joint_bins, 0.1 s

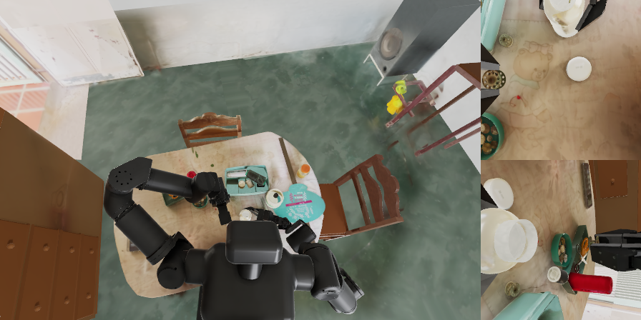R joints 22 -34 25 -125 -3 10 41, 234 9 41, 19 92 -34, 98 -20 0, 55. L joints 52 137 42 -142 8 16 -56, 269 127 136, -1 0 -100, -34 94 0, 19. Camera 17 40 1204, 41 1 -91, 5 -100 2

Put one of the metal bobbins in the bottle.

128 128 128 128 128 128 128 35 128 129 130 129 129 127 127 0
